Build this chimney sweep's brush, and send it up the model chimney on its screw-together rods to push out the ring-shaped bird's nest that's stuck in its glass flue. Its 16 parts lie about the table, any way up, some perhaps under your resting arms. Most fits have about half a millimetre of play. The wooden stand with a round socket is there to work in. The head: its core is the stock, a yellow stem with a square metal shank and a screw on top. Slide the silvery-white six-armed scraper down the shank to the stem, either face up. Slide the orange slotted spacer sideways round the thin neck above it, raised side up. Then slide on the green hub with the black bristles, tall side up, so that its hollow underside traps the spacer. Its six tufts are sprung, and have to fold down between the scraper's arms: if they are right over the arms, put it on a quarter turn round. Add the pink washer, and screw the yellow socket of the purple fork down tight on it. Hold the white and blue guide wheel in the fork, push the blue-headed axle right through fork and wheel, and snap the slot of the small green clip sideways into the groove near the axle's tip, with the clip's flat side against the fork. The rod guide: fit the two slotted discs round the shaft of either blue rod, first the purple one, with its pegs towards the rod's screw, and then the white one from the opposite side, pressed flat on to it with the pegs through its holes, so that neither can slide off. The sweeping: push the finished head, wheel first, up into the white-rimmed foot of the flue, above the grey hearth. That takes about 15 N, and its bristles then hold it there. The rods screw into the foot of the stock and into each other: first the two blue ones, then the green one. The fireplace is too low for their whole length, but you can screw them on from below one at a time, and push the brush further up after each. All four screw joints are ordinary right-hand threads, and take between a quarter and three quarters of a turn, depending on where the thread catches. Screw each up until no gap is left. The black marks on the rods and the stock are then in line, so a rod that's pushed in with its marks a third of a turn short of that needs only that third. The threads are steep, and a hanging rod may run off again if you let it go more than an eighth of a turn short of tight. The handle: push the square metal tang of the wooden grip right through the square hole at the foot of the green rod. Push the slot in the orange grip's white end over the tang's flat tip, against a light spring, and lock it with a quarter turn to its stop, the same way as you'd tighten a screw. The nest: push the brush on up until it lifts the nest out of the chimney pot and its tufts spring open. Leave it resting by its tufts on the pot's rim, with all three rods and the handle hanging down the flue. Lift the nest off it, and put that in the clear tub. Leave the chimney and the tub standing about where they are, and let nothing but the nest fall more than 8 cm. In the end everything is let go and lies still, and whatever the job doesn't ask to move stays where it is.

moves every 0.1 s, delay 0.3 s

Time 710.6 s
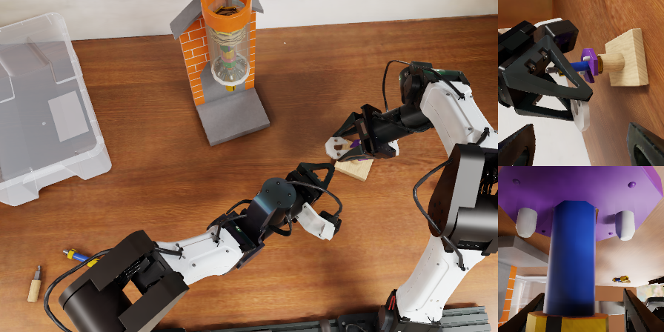C569 R547700337429570494512504401048 L538693320571534561475594477060

R506505500 L498497498
R505505500 L499497497
R505505500 L499496497
R505505500 L499497498
R505504500 L499496497
R505504500 L499496497
R504504500 L499497497
R503503500 L499497497
R503503499 L499497497
R503503499 L499497497
R503503499 L499497497
R503503500 L499497498
R503503500 L499498500
R503503500
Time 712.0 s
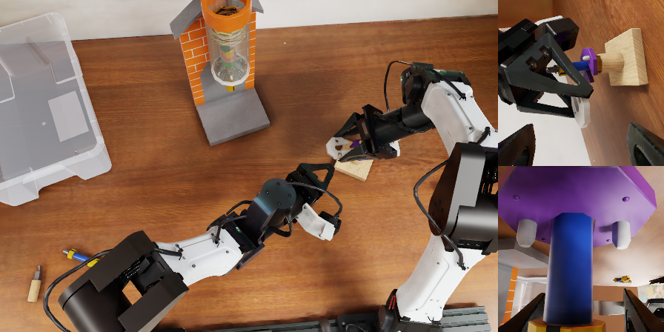C569 R548700337429570494512504401048 L538693320571534561474594477060

R503503500
R503503500
R503502500
R502502499
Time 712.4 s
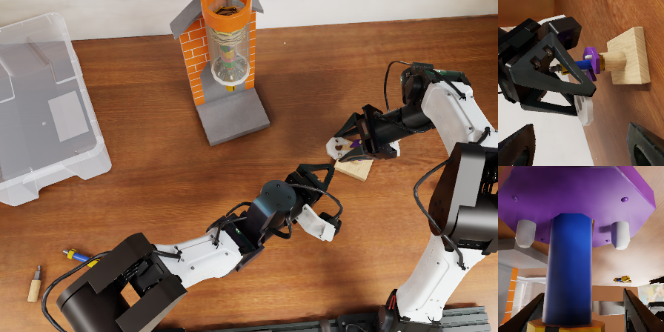C569 R548700337429570494511504401048 L538692319571534562475594478060

R502501500
R501501500
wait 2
R504502501
R508503502
R510503503
R511502505501499498490
R507498505502498498490
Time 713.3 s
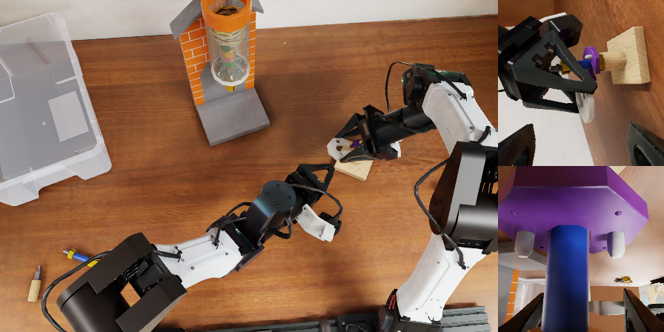C569 R549701337429570494510502401048 L538692319571534562475594478060

R507496506503498498490
R508495507504498499490
R508495507504498499490
R508496507504498499490
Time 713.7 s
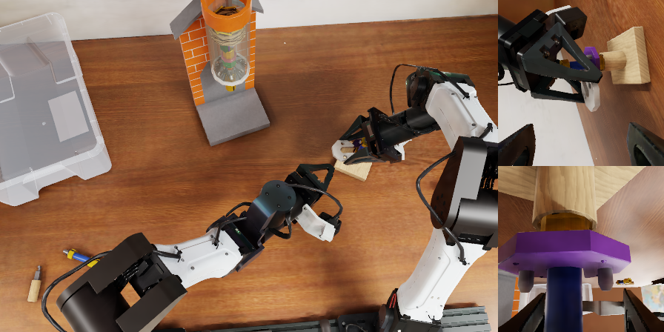C569 R551704337429570493509499400048 L538692319571534562475594478060

R508496507504497499490
R507495507504497499490
R505495506504497499490
R503495505504498499490
